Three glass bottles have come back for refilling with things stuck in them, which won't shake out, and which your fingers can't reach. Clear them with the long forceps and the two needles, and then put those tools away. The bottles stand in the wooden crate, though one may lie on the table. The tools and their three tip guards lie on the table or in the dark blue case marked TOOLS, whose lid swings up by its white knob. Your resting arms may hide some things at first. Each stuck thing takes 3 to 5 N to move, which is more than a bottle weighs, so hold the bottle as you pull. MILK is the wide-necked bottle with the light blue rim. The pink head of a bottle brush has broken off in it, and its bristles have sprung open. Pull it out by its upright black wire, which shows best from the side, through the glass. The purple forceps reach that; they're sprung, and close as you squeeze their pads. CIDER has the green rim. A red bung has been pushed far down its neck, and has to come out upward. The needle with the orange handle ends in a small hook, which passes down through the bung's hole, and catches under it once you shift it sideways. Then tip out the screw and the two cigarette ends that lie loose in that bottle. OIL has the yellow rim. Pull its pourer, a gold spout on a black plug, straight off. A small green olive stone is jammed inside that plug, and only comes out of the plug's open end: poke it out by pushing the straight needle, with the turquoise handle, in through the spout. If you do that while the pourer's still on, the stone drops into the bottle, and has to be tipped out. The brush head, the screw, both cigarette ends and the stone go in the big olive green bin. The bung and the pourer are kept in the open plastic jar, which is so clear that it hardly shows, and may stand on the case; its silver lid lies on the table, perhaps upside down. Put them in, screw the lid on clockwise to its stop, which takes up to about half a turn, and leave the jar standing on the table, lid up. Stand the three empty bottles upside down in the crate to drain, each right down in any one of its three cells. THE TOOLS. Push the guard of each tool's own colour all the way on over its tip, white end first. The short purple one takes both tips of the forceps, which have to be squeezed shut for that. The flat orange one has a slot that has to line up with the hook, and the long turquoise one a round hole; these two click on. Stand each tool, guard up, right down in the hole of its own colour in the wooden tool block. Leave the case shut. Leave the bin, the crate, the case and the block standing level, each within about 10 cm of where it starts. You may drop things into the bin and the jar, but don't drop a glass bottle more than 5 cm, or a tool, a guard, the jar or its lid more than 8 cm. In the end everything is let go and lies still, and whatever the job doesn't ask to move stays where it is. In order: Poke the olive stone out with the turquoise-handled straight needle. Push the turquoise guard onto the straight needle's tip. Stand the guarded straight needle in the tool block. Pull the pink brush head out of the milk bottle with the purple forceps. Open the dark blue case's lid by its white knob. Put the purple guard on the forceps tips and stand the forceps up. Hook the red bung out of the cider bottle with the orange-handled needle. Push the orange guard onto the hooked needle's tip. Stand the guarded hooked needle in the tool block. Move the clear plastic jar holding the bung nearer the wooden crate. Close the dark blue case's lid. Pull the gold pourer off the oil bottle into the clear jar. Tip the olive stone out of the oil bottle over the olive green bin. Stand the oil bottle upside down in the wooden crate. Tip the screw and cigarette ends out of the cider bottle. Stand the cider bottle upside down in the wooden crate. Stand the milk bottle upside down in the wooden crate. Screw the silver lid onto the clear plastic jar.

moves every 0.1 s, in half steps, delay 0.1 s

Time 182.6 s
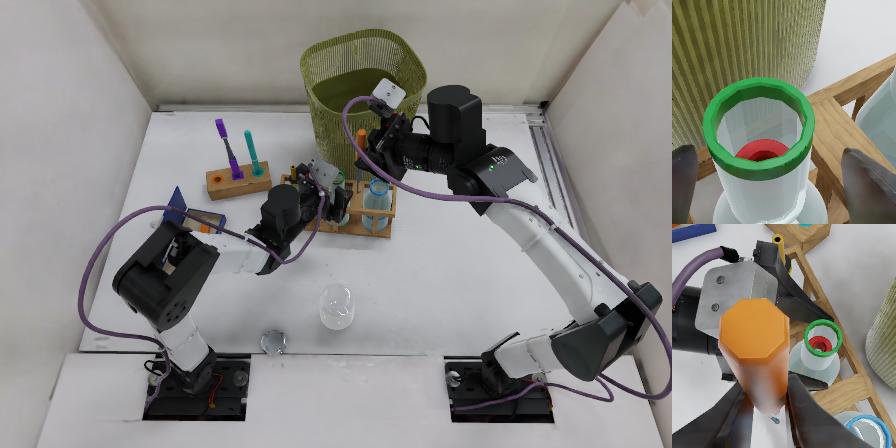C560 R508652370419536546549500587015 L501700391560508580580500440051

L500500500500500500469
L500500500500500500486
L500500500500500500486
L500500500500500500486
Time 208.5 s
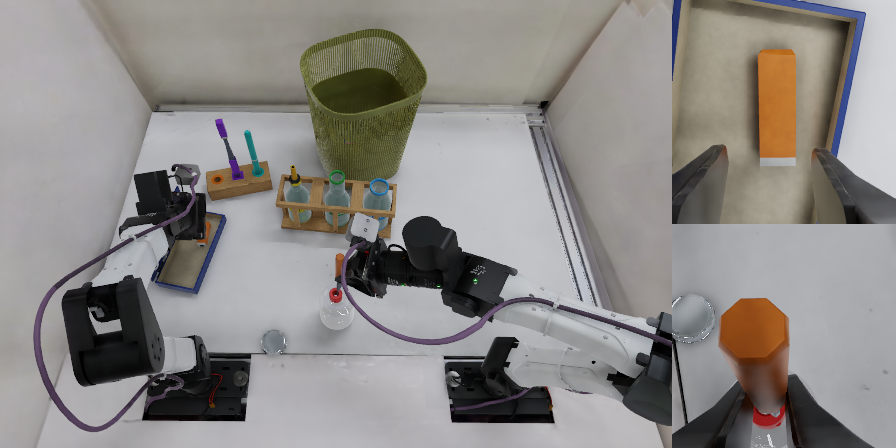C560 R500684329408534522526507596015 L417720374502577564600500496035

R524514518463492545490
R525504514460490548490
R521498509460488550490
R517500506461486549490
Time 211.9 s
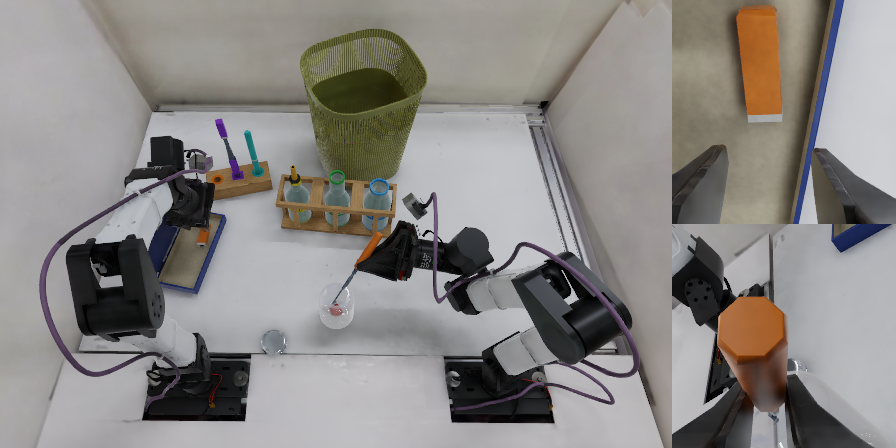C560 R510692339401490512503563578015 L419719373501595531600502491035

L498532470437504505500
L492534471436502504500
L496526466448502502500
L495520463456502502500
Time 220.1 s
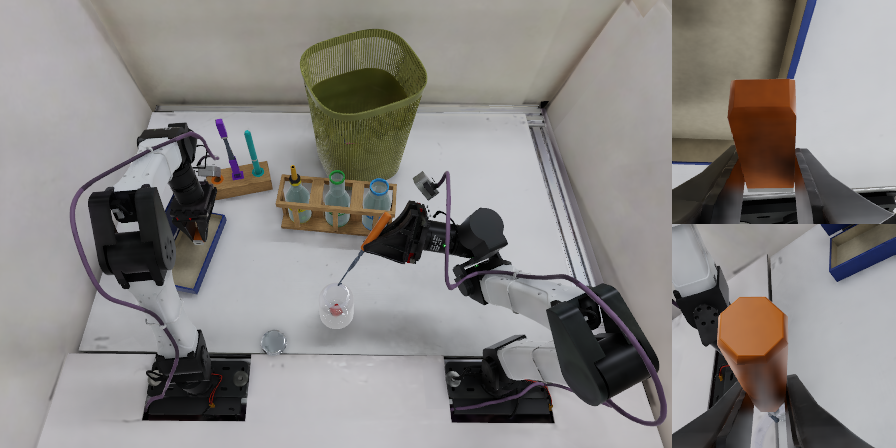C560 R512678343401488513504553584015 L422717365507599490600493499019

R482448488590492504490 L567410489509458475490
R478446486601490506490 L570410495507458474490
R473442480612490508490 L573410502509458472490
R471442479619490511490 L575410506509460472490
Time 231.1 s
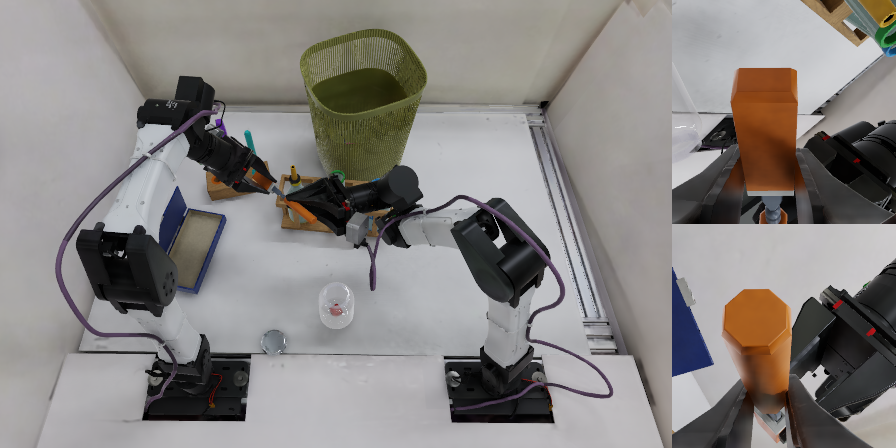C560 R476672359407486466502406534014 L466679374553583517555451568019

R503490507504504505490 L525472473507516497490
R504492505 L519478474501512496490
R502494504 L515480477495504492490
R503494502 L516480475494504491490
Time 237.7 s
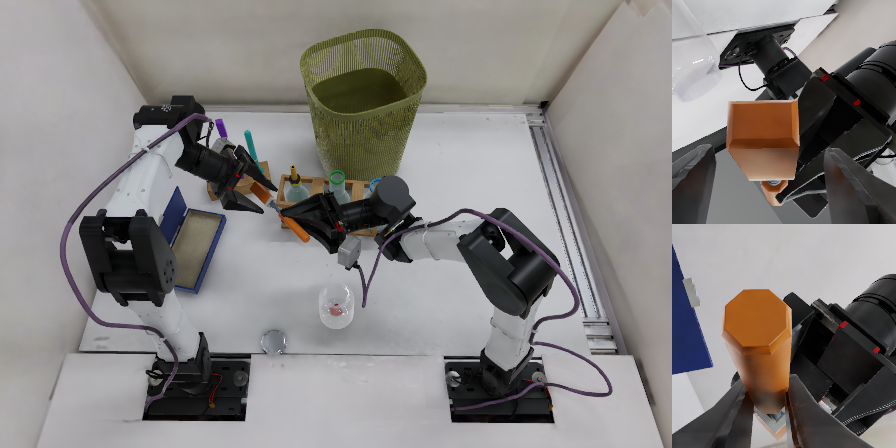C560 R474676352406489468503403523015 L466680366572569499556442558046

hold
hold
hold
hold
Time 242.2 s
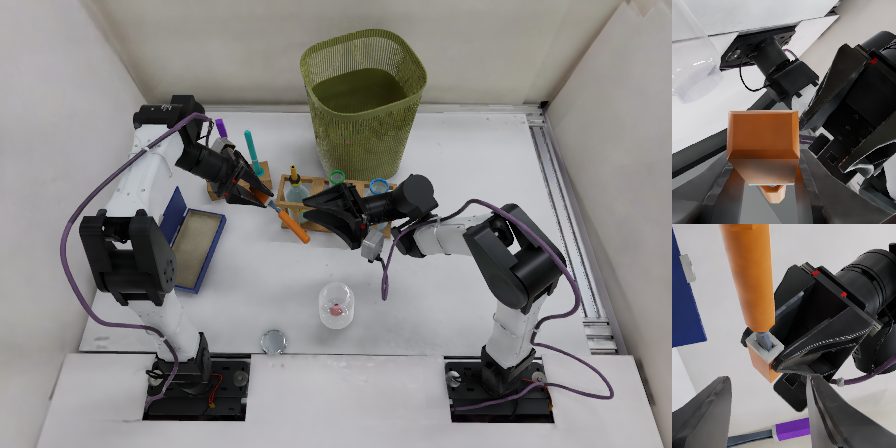C560 R485677356406489467504402522034 L466680366572570500557442558019

R501504498
R501500498
hold
hold
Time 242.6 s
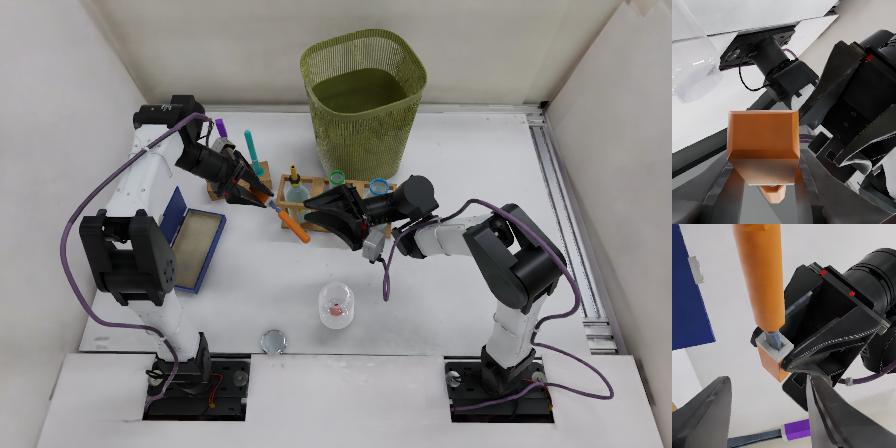C560 R485678355406489467503403523034 L466680366572569500557442558019

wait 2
R498504499492504495540 L492504505508498505490
R498512496480508490540 L482506510516498513490
R503516492469514485540 L470508514526498519490
R505510492468520484518 L459508516533496526490
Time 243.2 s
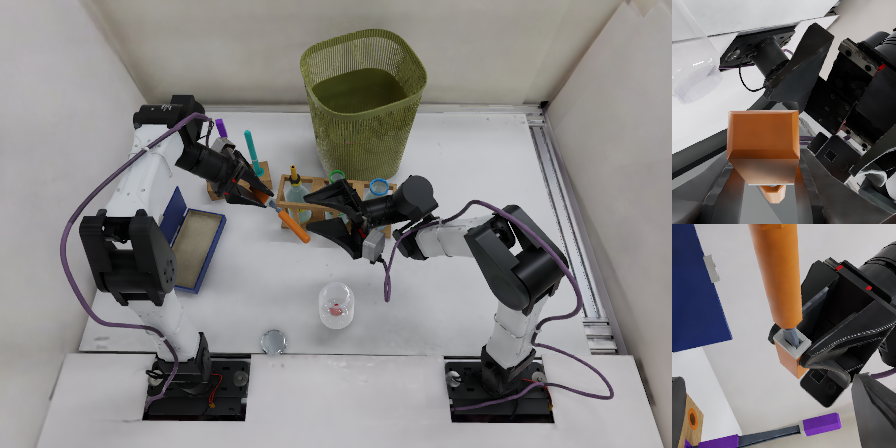C560 R486680355405491469499405530076 L465681367571570501557442558019

R507510490463526480513 L446506520541496532490
R504512486460526477505 L441504521546496535490
R505520482455528473500 L435510522549496539490
R506528483454530472500 L433516526549496542490
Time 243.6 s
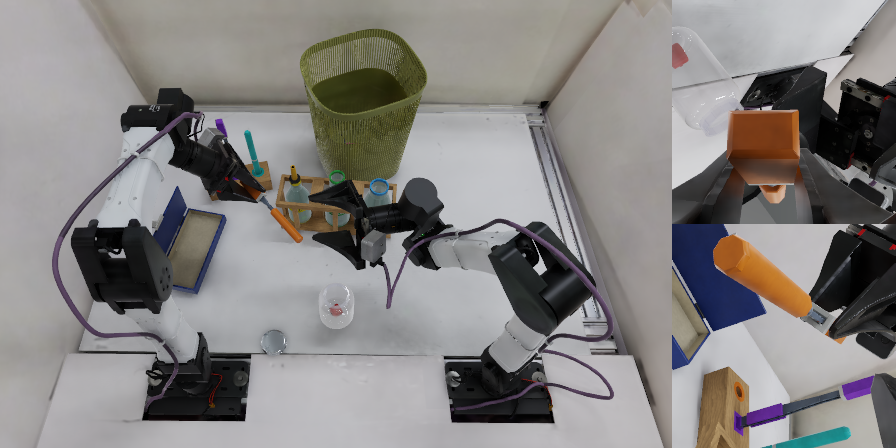C560 R488680352402496481495411546089 L459680369563576515562438548019

R510534480451532468500 L430518531551494543490
R512538477450532467500 L427514536553494544490
R514536475448532466500 L423512541554494545490
R517538473449532465500 L423508545555494548490
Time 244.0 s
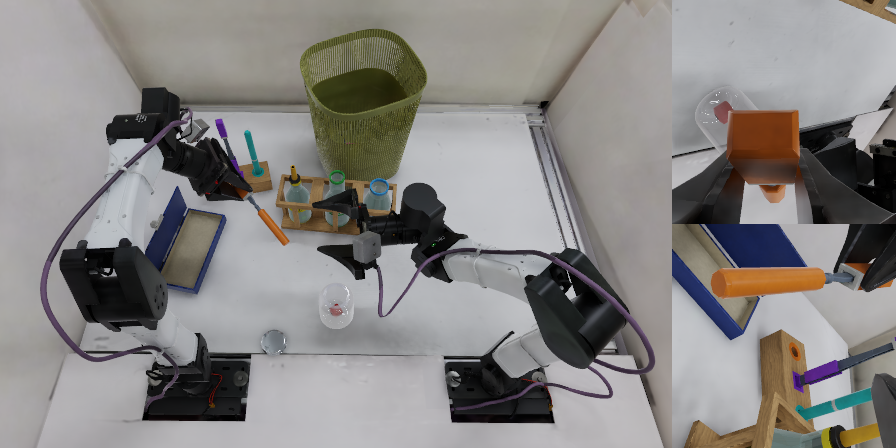C560 R490682348400506495492424564089 L452681372552580531571440537019

R520540470449534465500 L422506547555492548490
R522540469449534465500 L421504549557492549490
R523532468452534464500 L420500550557490549490
R522526469454534465500 L419496552557490549490
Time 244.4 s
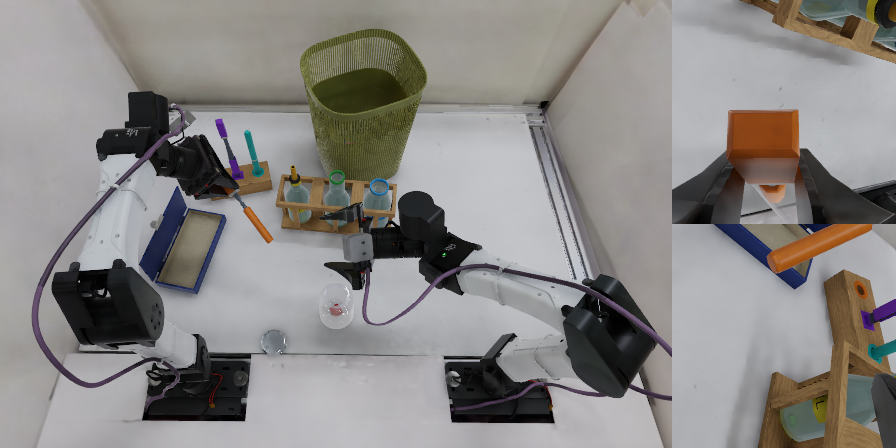C560 R493687343403523506492443582089 L444682375538579548580446526019

R520512470457532467500 L419492552557490549490
R515498469461530472500 L419490552554490549490
R516494468464530474500 L418490549552490548490
R515492467466530475500 L421486549552490548490
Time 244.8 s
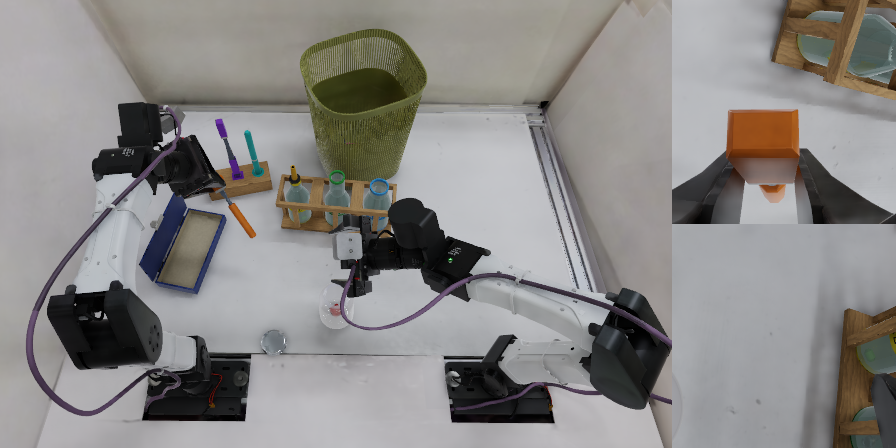C560 R496690337409540513496462592089 L436683379525574562588456517019

R515492467466530475500 L420486546550488547490
R513492468466528475500 L421482544550488547490
R515496469467530474500 L422476547552488548490
R518502469466532471500 L420472550553486547490
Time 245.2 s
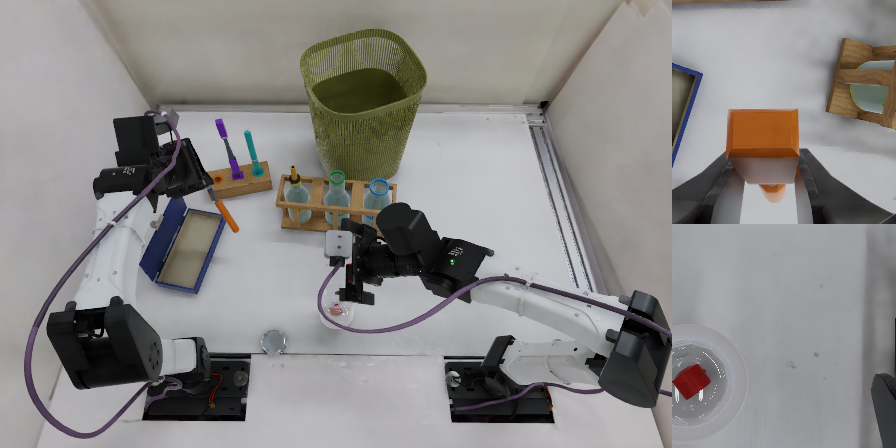C560 R499690332418554516505478597089 L429685382513567573594469512019

R518510469467532469500 L421468551553486547490
R517518470467532469500 L422464550553484547490
R517522473470530469500 L426460545552484545490
R515520477474528471500 L429458542549484542490
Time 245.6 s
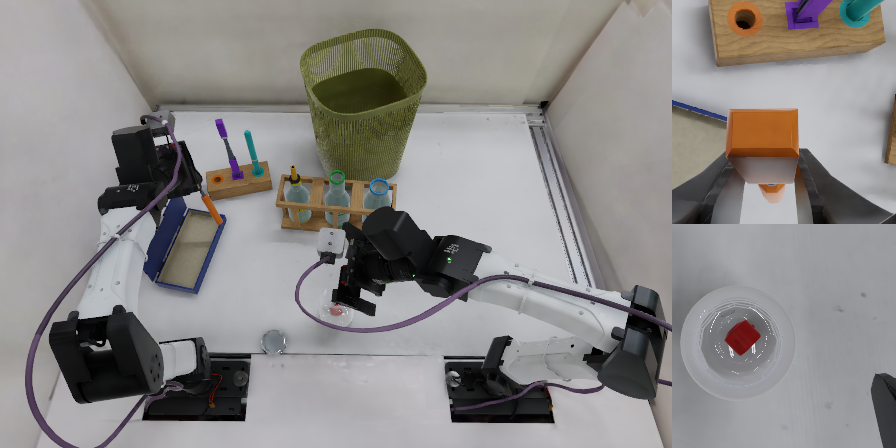C560 R502693327430569518517492598089 L422687386503556583598482509019

R510514480479524477500 L434454536547484538490
R506510483483520482500 L438454533542484534490
R500502488490514489500 L450454525535486527490
R493494496496508495500 L459454519529486521490
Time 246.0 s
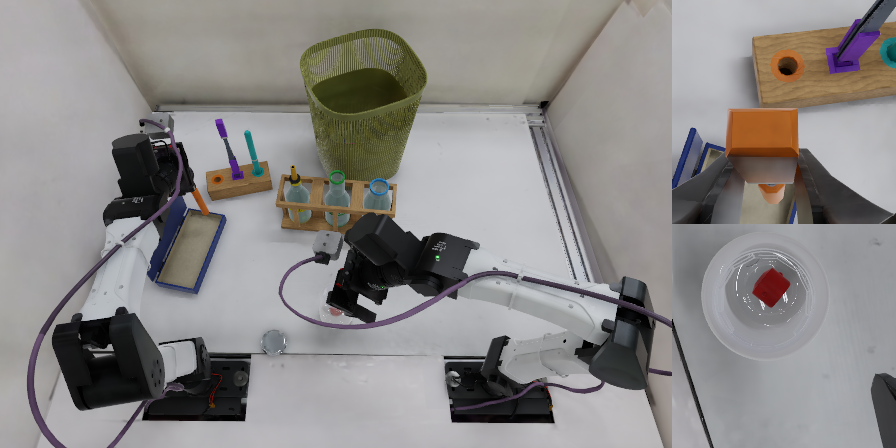C560 R506697324442580516528501596089 L417686390496546589600493507019

R486486500 L467458514525486516490
R483484501 L470466509521486511490
R480482501 L472470506520486510490
R480482501504496505500 L473472504518488509490
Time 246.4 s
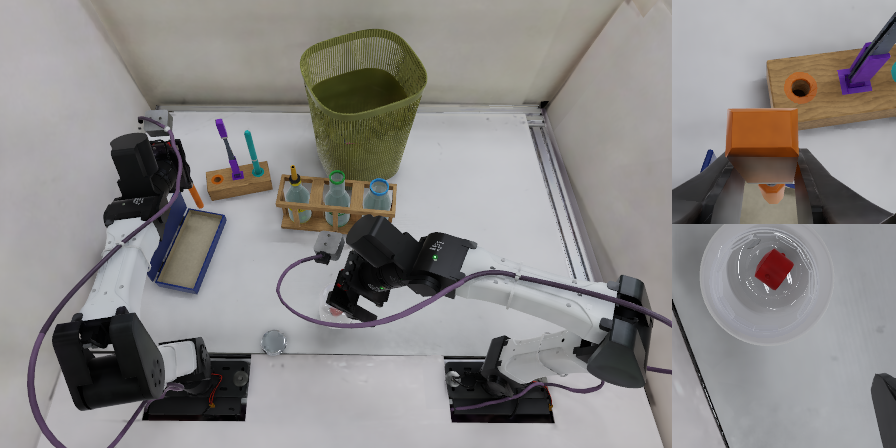C560 R506697324443580517530501595089 L416684391495543590600495508019

R482484502504496505500 L475472505516488508490
R487490501 L480472509515492507490
R492496502 L486478510511494505490
R494498501 L494488506508498503490
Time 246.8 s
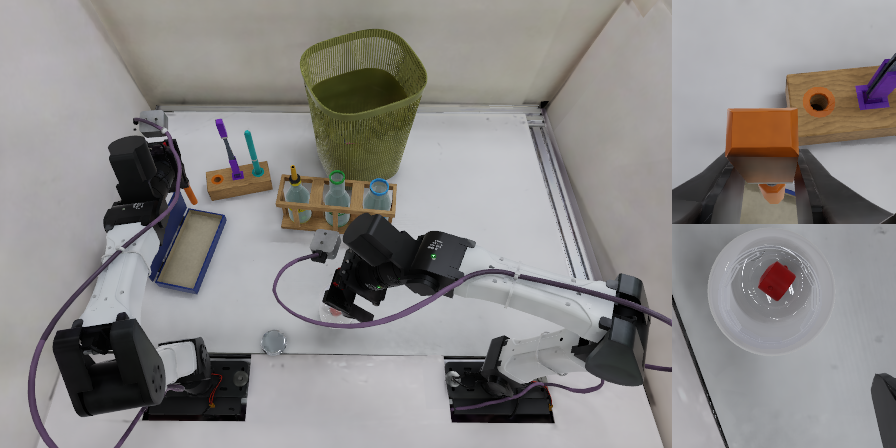C560 R504695324442580517529501596089 L413681391489537592599499512019

R496498502 L498496503
R496496502
R496496502
R496496502 L503502499
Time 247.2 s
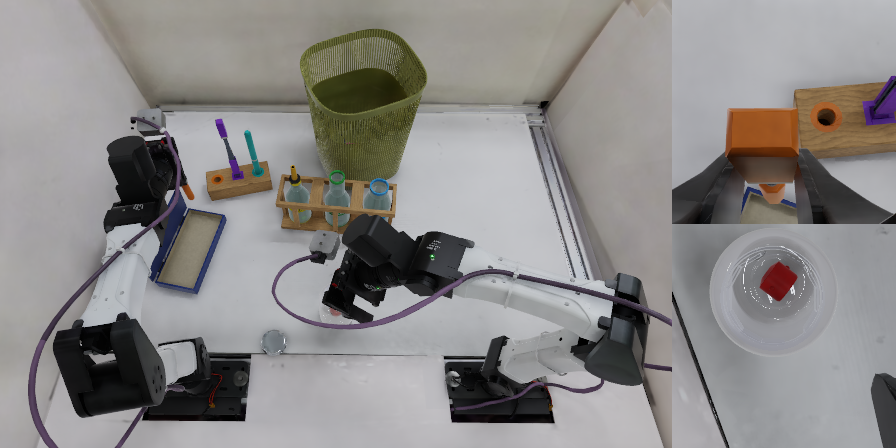C560 R504696324442580517529501596089 L413681392488535593599499513019

R496496502 L504502498
R498498503 L503502499
L503502499
hold
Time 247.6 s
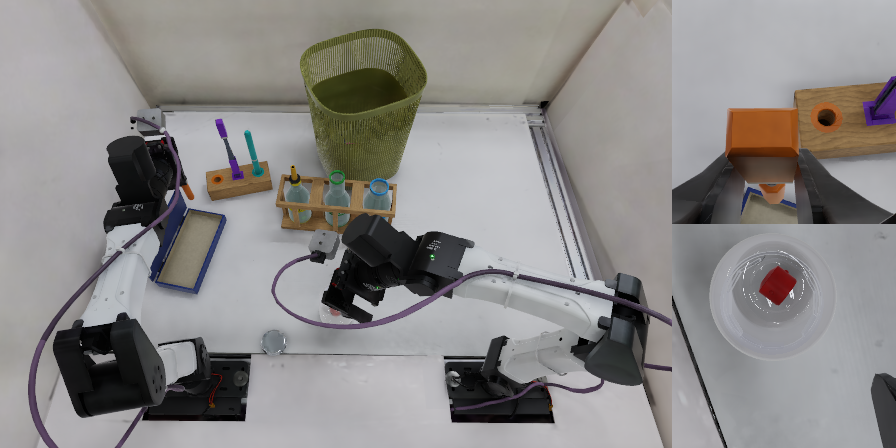C560 R504695324441579517529500596089 L412681392488535593599499513019

hold
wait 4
L511500517
L519496534
L530496557
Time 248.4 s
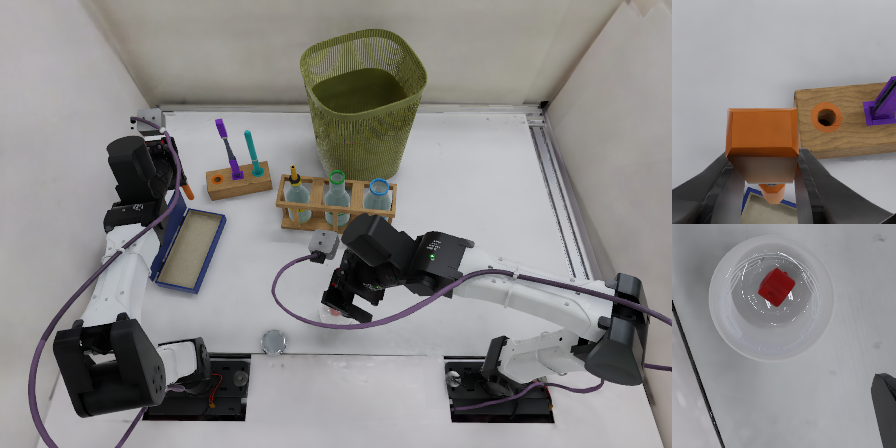C560 R504695324441579517528500596089 L413681392488536593599499513019

L537490579
L540486588
L538480589507496497490
L526476567509496497490
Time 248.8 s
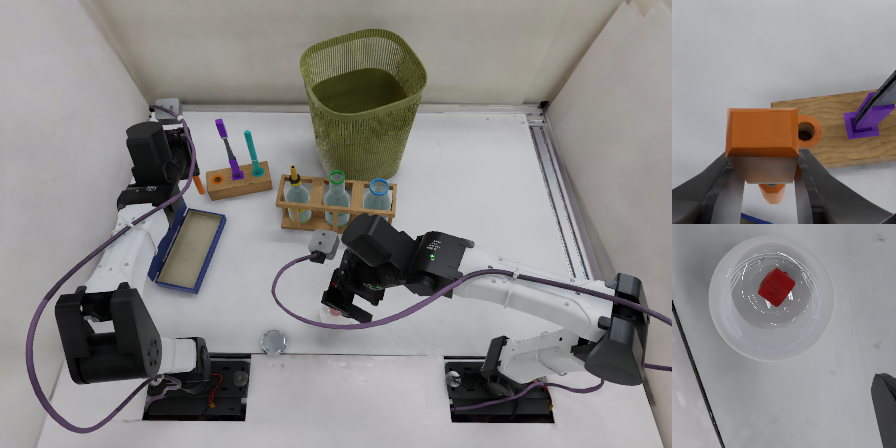C560 R504695324441579517528500596089 L419684402490540591599500510019

L520480561511494498490
L517484554511494498490
L517484551511494498490
L516494541509496497490
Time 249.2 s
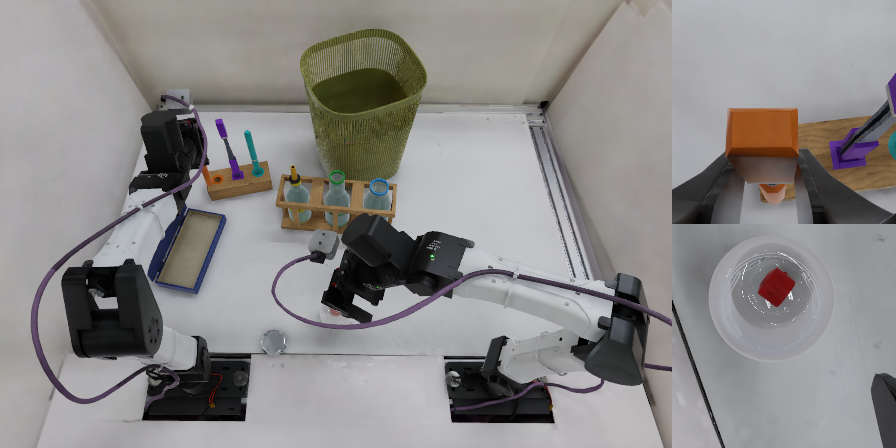C560 R504695324441579517528500596089 L421686408490540591599501511019

L509496530511496498490
L506496523511496498490
L506504520509496497490
L507518514505496496490
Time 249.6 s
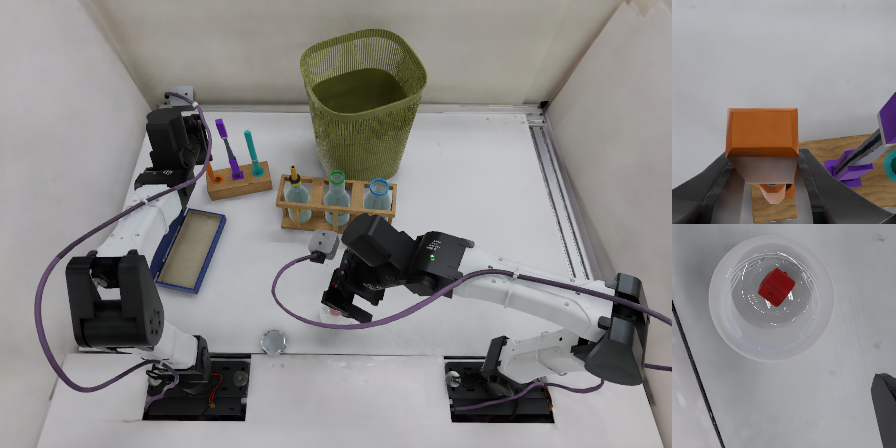C560 R504695324441579517528500596089 L421685410489536593599500512019

L507530512
L508534510
L508530510
L508526510
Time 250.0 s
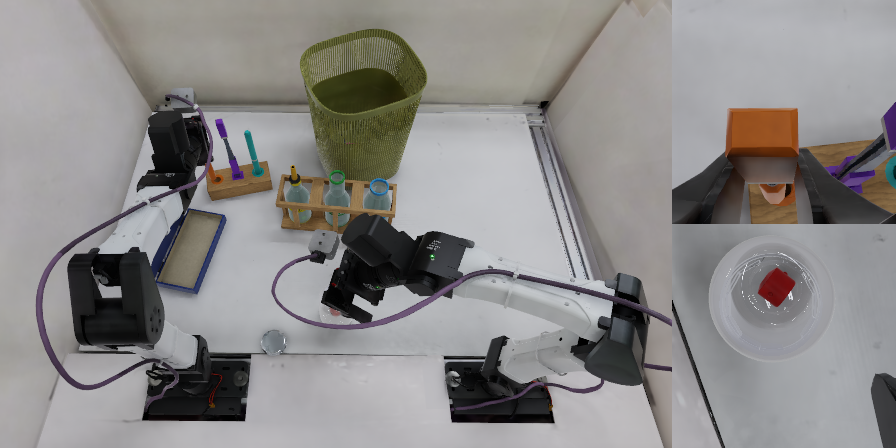C560 R504695324441579517528500596089 L421688411489536593599500512019

L509520508
L509516508
L509514508
L509514508
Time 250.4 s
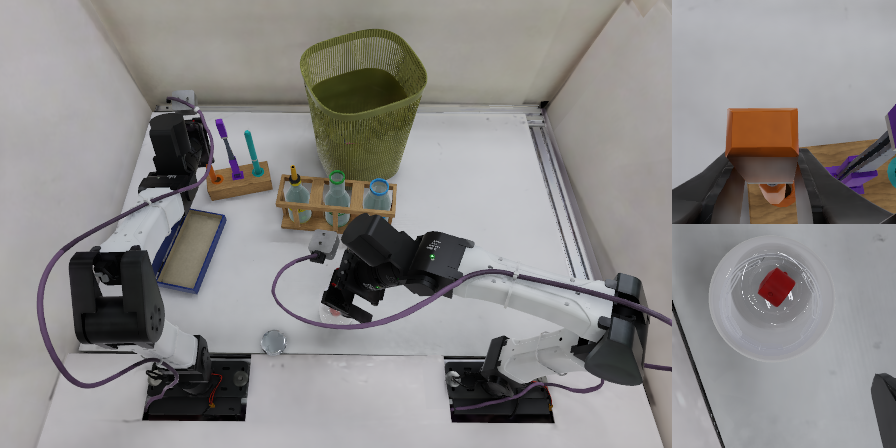C560 R504695324441579517528500596089 L421688411489536593599500512019

L507514507
L508514505
L503510502
hold
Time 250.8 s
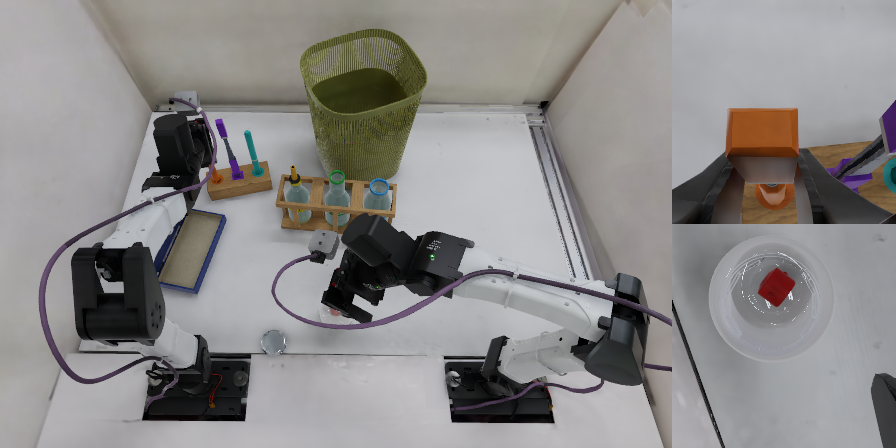C560 R504695324441579517528500596089 L422690412489536593599499513019

hold
hold
hold
hold
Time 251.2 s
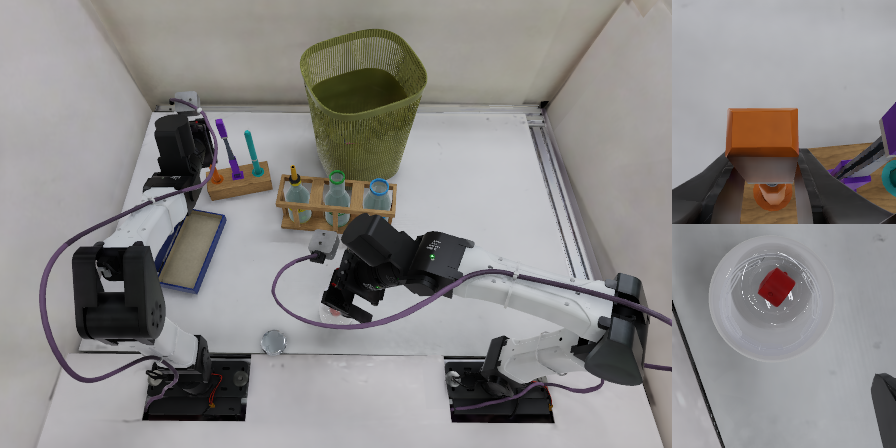C560 R504695324441579517528500596089 L422690412488536593599498513019

hold
L496502499
L490504501
L490504501
L493504500
L497504501
L497504501
L497502501
L497502501
L496502499
L496502499
L496502499
hold
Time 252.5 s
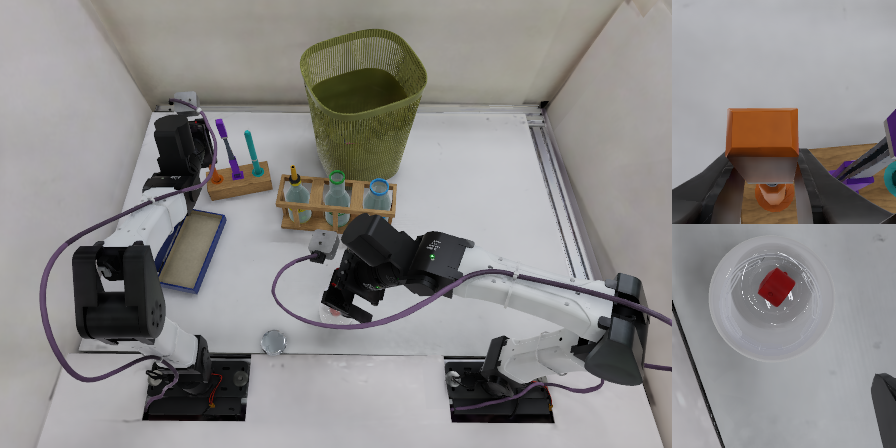C560 R504695324441579517528500596089 L422690412488536593599498514019

hold
hold
hold
hold
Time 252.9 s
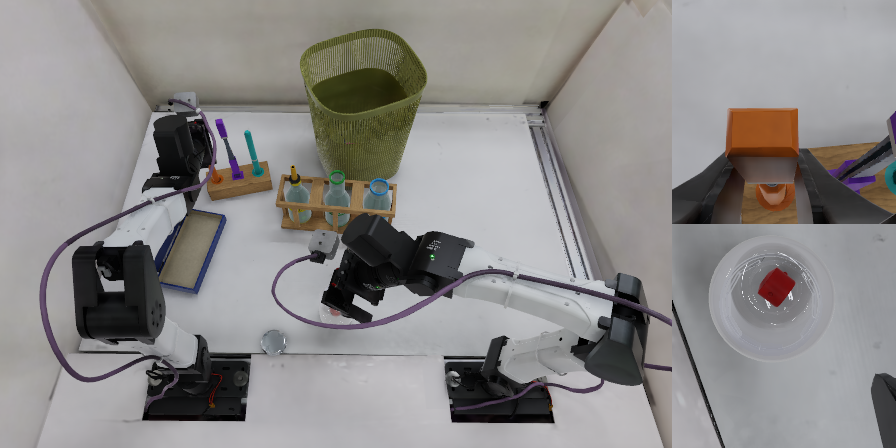C560 R504695324441579517528500596089 L422690412488536593599498513019

hold
L500502500
L500506500
L500512500
L502516501
L502512501
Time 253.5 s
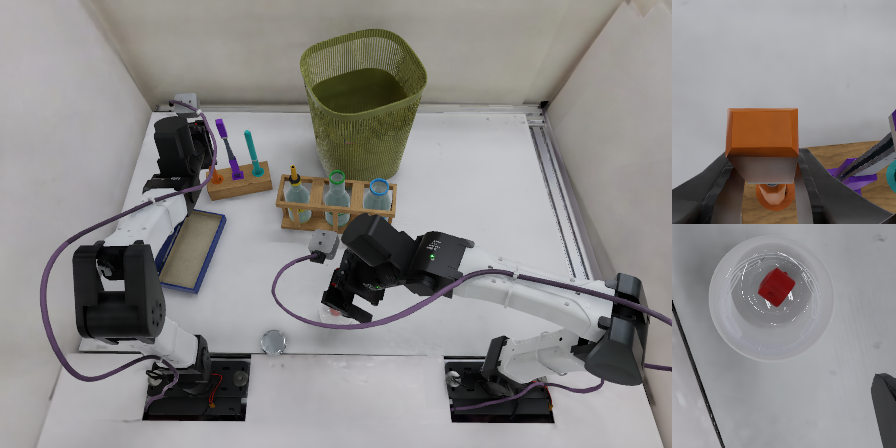C560 R504695324441579517528500596089 L422692412488535593599498513019

L502512501
L503514499
L501510498
L501506498
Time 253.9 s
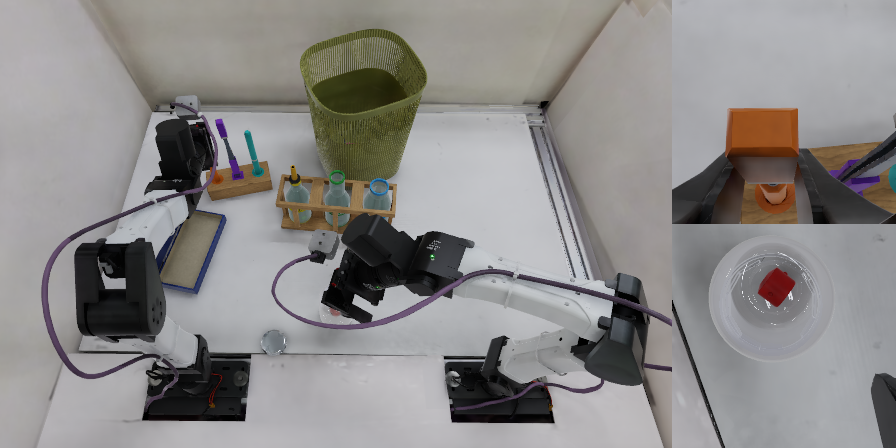C560 R504695324441579517528500596089 L422693412488535593599498513019

L501504498
L501504498
L501504498
L501504498
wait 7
L501510498
L501516498
L501524498
L500524500
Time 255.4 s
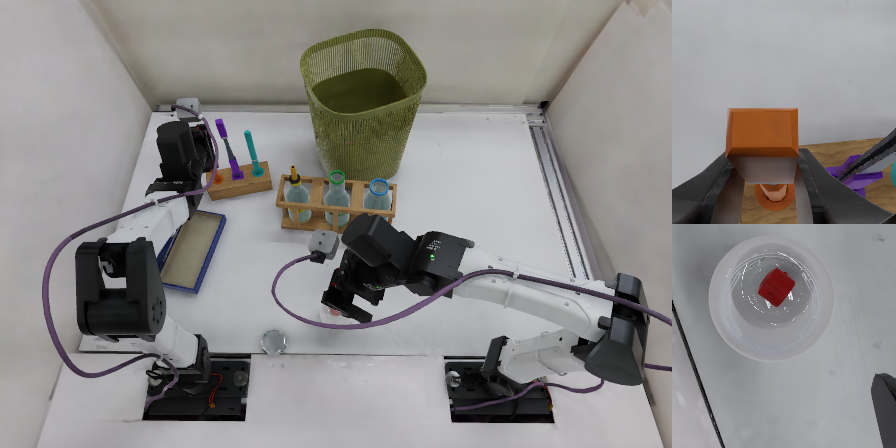C560 R504695324441579517528500596089 L422695412488536593599498513019

L500522500
L500520500
L500514500
L500514500
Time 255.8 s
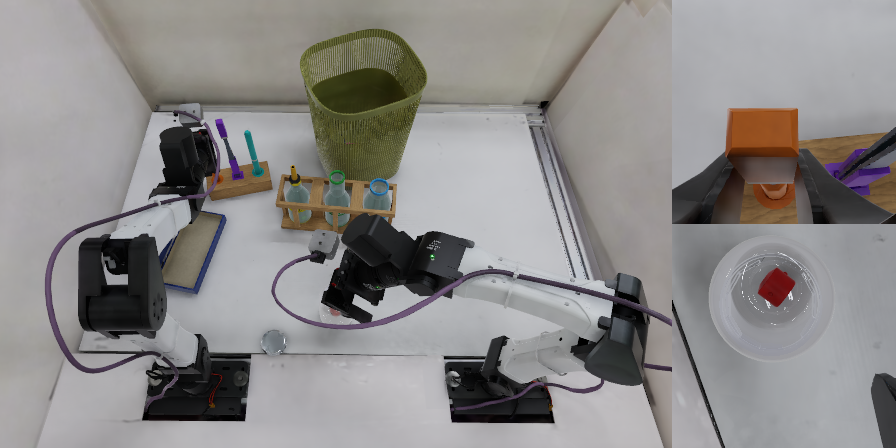C560 R504695324441579517528500596089 L422698412489536593599498513019

L503516499
L501516498
L501512498
L498508499
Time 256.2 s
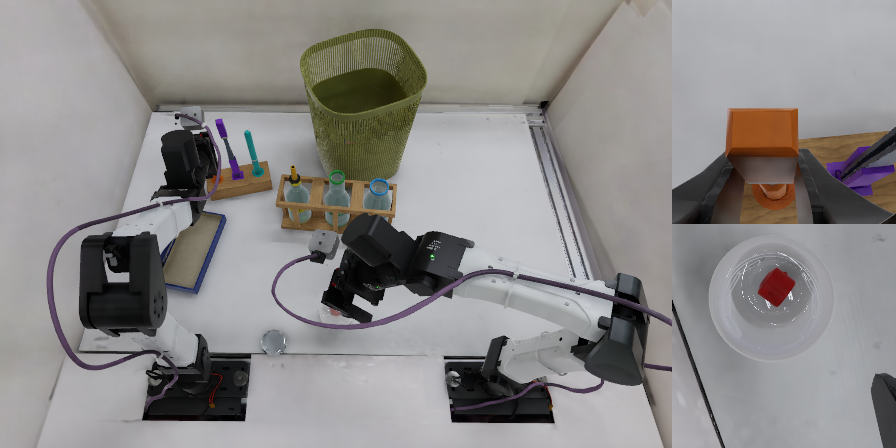C560 R504695324441579517528500596089 L422700412489535593599498513019

L501508498
L499508497
L499508497
L498508499
L499508497
L501508498
L499508497
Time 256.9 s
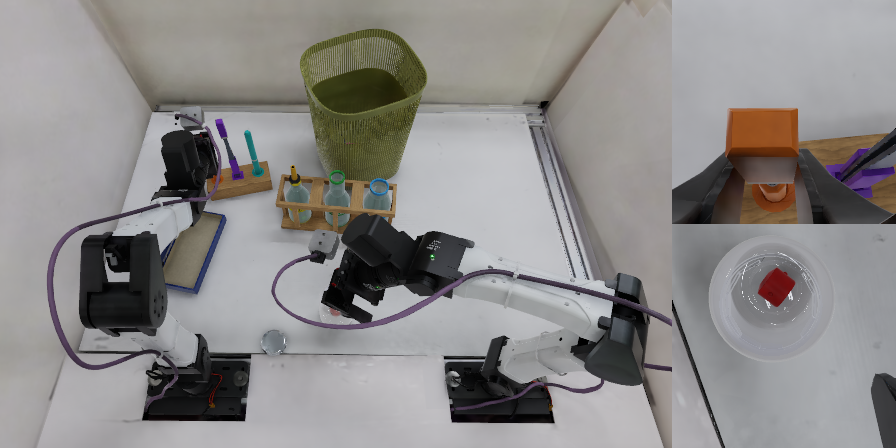C560 R504695324441579517528500596089 L422700412489534593599498513019

L499508497
L499508497
L501508498
L499508497
L499508497
L499508497
L499508497
L499506497
L499506497
L501506498
L499506497
L499506497
L499506497
L499506497
L499506497
L499506497
L499506497497500501516
L499506497497500501516
L499506497497500501515
L501482506506500502500
L501450517517500499500
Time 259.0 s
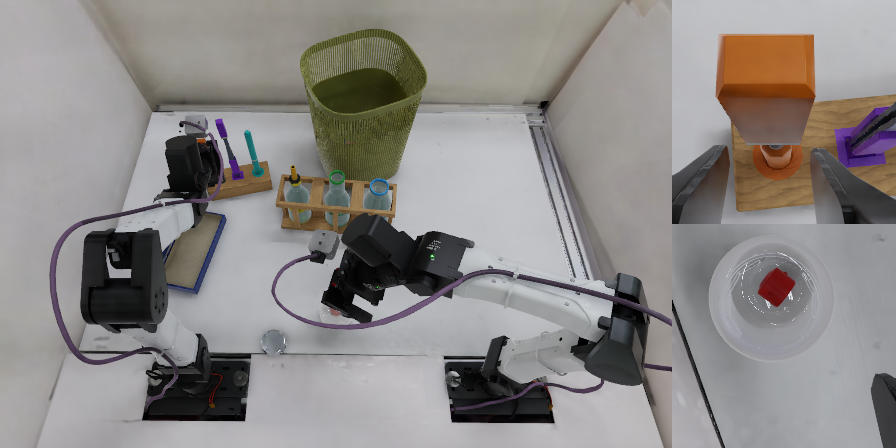C560 R504695324441579517528500596089 L422708409489544589599499513034

L499444521521500501500
L499444521519500500500
L500448519519500500500
L500454514516500501500
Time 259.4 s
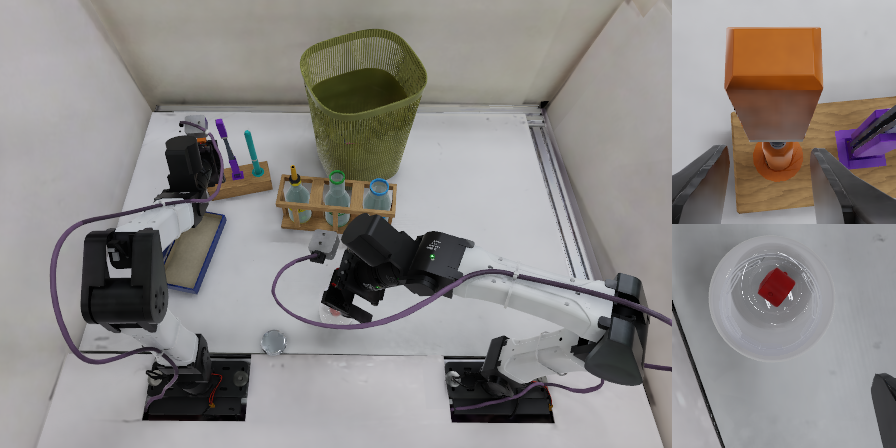C560 R504695324441579517528500596089 L422706410488541590599499513034

L500458512513500502500
L499470509509500501500
L498484506
hold
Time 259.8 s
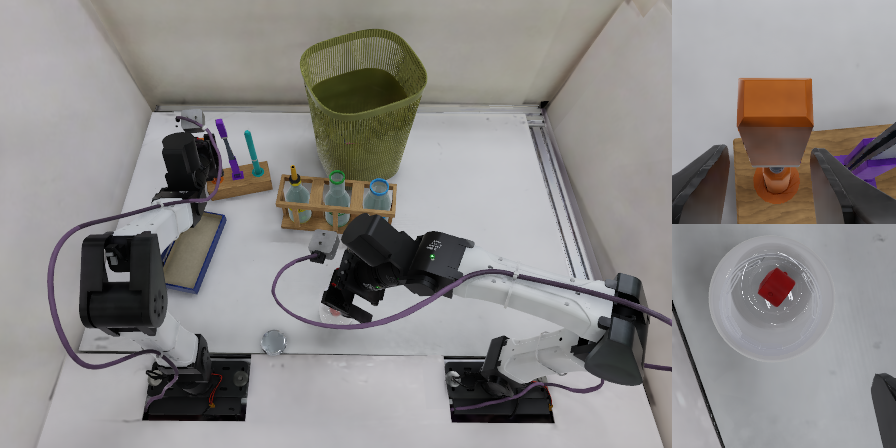C560 R504695324441579517528500596089 L422700412488535593599498513034

L501506498
L501510498
L501508498
L499508497
L501508498
L501508498
L499508497
L501508498
L501508498
L501506498
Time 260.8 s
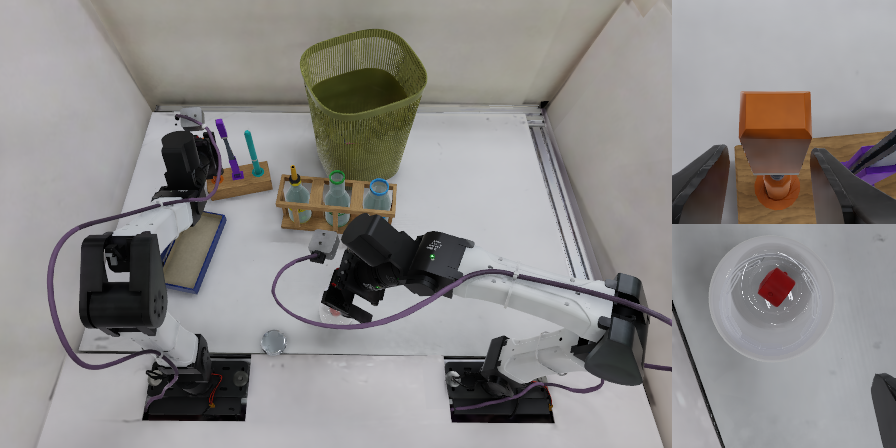C560 R504695324441579517528500596089 L422700412488535593599499513034

L500506500
L500504500
hold
hold
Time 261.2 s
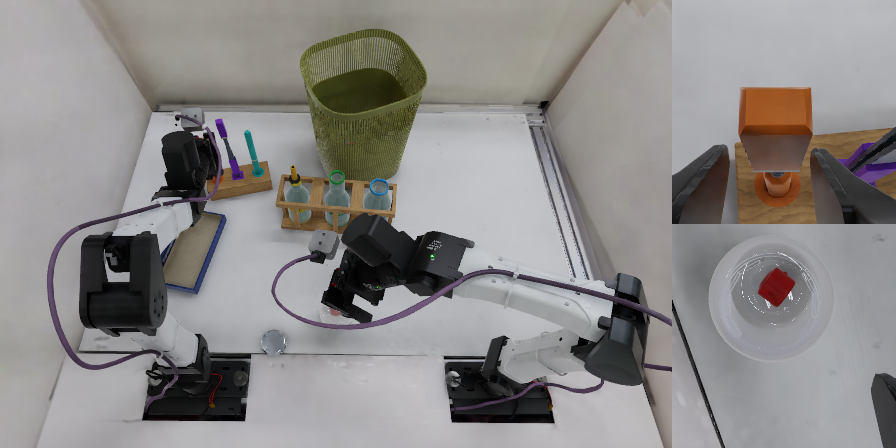C560 R504695324441579517528500596089 L422700411488536593599499513034

hold
L503504495
R498502499 L504504491
R497504501 L505502474498500499500
R497506501 L507502459
R496508502 L509500432494500498500
R496512502 L512502408491500499500
R494514501 L508504400484492495506
R493516503 L501510403479486489506
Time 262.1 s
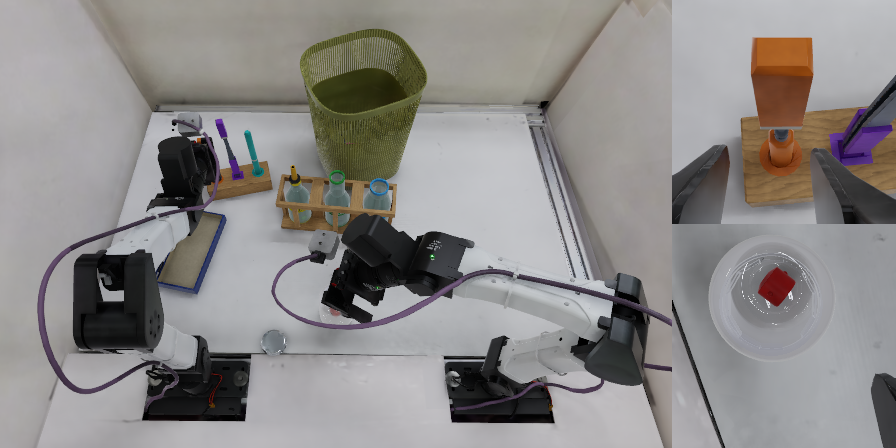C560 R504696324442579517528500596089 L422696403488535593599499514035

R491516503 L488516411470476480505
R487516506 L477526414463470476500
R487518506 L471524419459464471500
R487518506 L469506427463460469500
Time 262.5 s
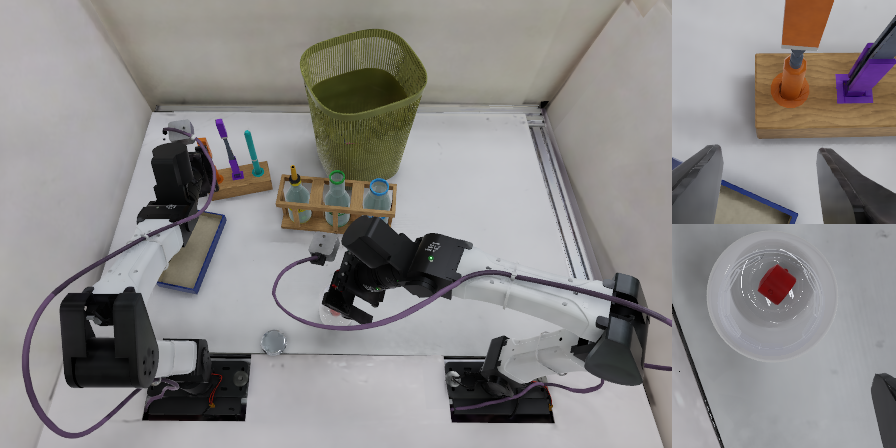C560 R504697324442579517528500596089 L421696392482548586597494523039

R487522506 L463496433464454467500
R487524506 L459496431462450466500
R484524506 L456502436461450465500
R484524506 L457510438461448465500
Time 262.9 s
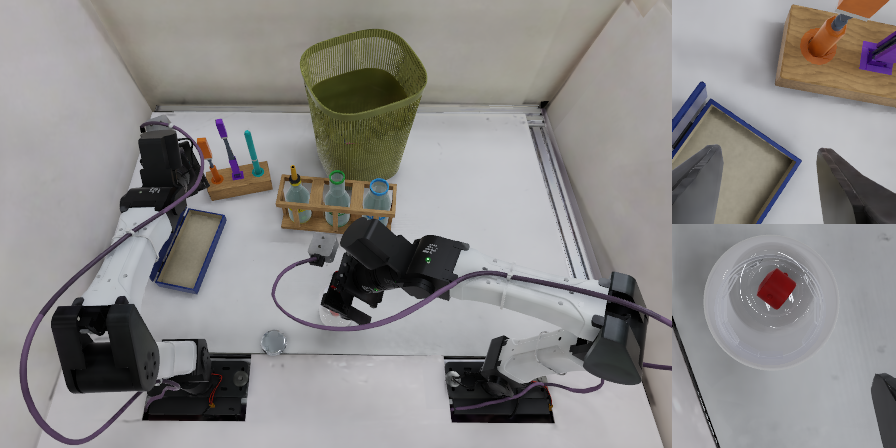C560 R503699324442579517528500596089 L416689386474560575589485543039

R484526506 L455526444458448466500
R484528506 L455534444456448464500
R482532505 L457536446456448464500
R481534507 L456534447456448464500
